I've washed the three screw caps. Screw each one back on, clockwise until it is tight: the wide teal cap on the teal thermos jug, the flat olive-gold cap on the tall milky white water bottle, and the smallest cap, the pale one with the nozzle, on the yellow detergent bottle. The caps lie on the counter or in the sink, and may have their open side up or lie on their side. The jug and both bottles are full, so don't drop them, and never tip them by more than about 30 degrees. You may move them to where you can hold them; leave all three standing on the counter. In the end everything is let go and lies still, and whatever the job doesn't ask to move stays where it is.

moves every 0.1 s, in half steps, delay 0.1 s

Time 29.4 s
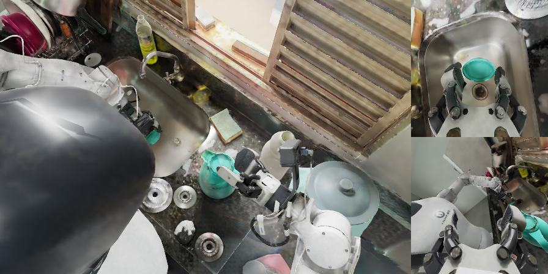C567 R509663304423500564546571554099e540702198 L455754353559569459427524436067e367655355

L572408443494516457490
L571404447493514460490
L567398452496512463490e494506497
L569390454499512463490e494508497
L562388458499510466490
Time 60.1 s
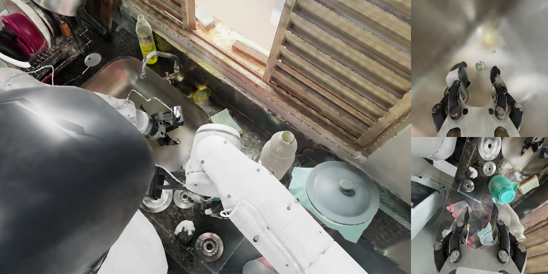C567 R495684289487599502514500599047e550613226 L470782369556582510518500402048e376678351

L500506500
L503510500
L503512500
L501506499
L501508499
L501510499
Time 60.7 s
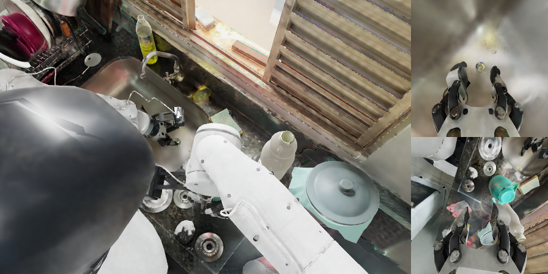C567 R495684289487599502514500599047e550613226 L470783369556582510518500402048e377679351

L501512499
L501514499
L503514497
L502514496
L501512499
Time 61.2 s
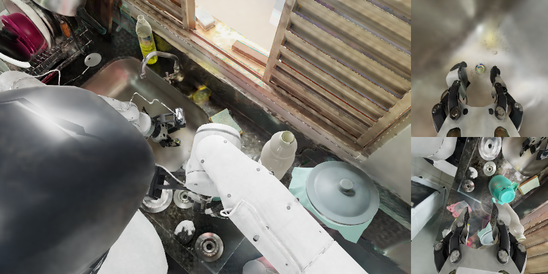C567 R495684289487599502514500599047e550613226 L471786369556582510518500402048e378681351

L501512499
L501512499
L501512499
L501512499
L501512499
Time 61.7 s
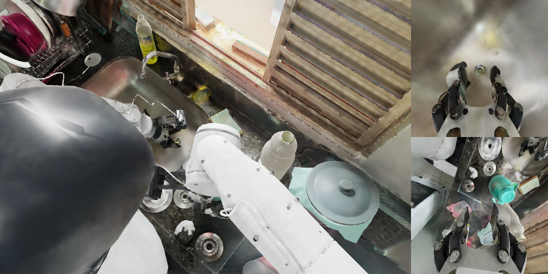C567 R495684289487599502514500599047e550613226 L472789369556582510518500402048e380683350

L501514499
L501512499
L501510499
L501510499
L501508499500500500460
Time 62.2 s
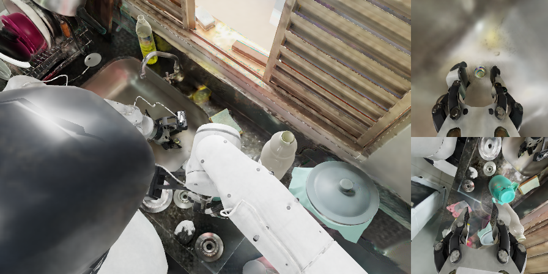C567 R495684289487599502514500599047e550613226 L472792369556582510518500402048e382684350

L499504499500500500460
L499502499500500500465
L499500499500500500475
L500500500500500500475
L500500500500500500475
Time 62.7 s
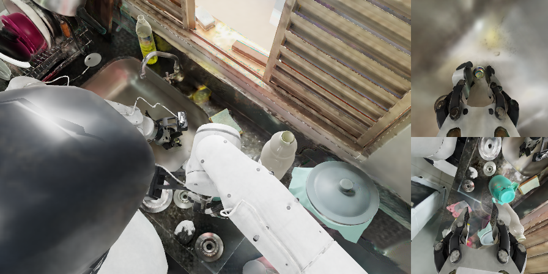C567 R495684289487599502514500599047e550613226 L472792369556582510518500402026e382684350

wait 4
L500486500
L501472501
L511438506503496500490
L519410509503492500490
L535384512503486497490
L540374515506482497490
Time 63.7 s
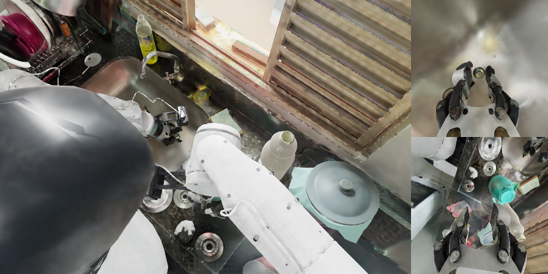C567 R495684289487599502514500599047e550613226 L473780369554583514524501403026e378679352

L542366516506482497490e480474505
L539364519506482497490e486478505
L531364523506480497490
L527364521506482497490
L523360531506482497490
